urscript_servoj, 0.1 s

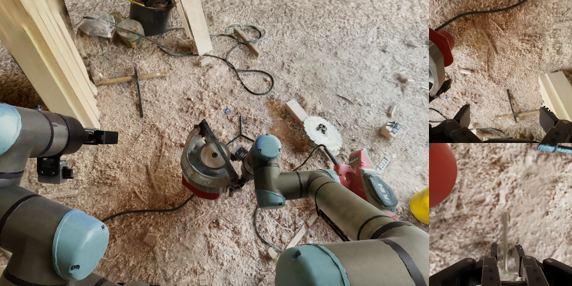R joints 97 -76 128 -147 -85 136, 440 -59 16, 8 10 -99, 80 -60 0, 24. L joints 73 -127 112 -103 -82 -14, 371 337 419, 47 1 -88, 0 100 1, 88. Camera 77 37 976, 47 3 -88, 6 -100 0
servoj([1.6976, -1.3296, 2.2297, -2.5581, -1.4839, 2.3656]) # right
rq_move(185) # right
servoj([1.2656, -2.2089, 1.9520, -1.7956, -1.4341, -0.2494]) # left
rq_move(0) # left

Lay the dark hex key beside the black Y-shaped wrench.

servoj([1.6977, -1.3288, 2.2322, -2.5609, -1.4843, 2.3657]) # right
rq_move(255) # right
